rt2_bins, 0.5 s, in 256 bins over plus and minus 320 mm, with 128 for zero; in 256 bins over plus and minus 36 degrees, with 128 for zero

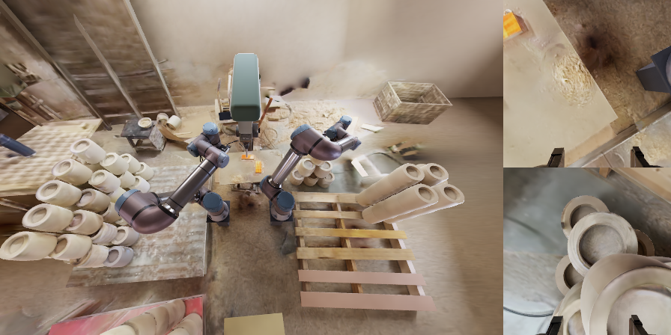R 510 -674 429, 0 0 -100, -50 87 0, 60. L 274 201 597, 0 0 -100, -88 48 0, 61. Camera -340 -8 1534, 51 -1 -86, -1 -100 0

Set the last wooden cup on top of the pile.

0 129 127 154 128 128 128 80 128 128 128 128 128 128 80
